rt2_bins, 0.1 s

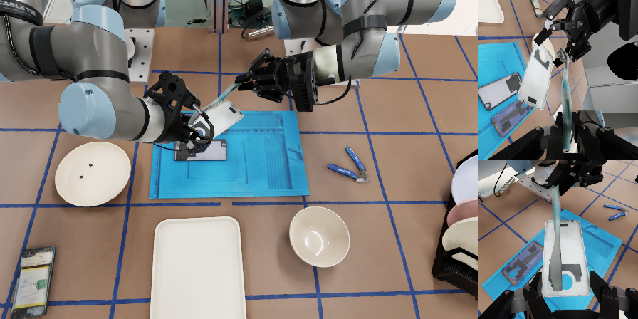R 451 -52 212, -41 48 -77, 77 64 0, 69. L 355 46 269, -14 -89 -43, -28 -38 88, 15. Camera 853 -12 814, -48 7 -88, 4 100 7

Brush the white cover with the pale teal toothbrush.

0 128 128 128 128 128 128 173 130 145 126 135 118 127 255
